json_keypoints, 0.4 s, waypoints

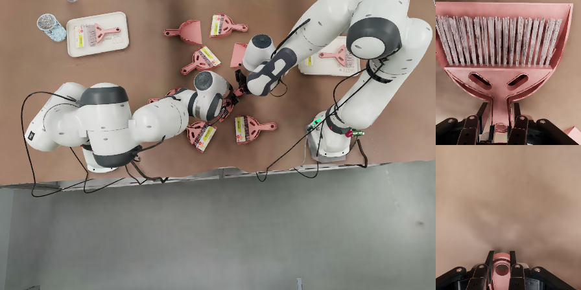R 203 -137 19, -7 12 -99, -86 -51 0, 24. L 175 -89 35, 23 -36 -91, 85 52 0, 38. Camera -315 8 1161, 22 -1 -98, -7 -100 -1
{"right": {"points": [211.5, -150.6, 137.6, 221.8, -125.5, 18.7, 184.0, -147.8, 18.8]}, "left": {"points": [148.2, -45.8, 144.0, 200.2, -73.7, 35.5, 150.7, -104.2, 35.2]}}

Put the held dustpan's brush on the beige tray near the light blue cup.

{"right": {"points": [211.6, -150.6, 137.5, 211.6, -131.5, 18.6, 194.1, -141.8, 18.7]}, "left": {"points": [148.1, -45.7, 143.1, 199.5, -73.5, 34.3, 149.6, -104.0, 34.2]}}
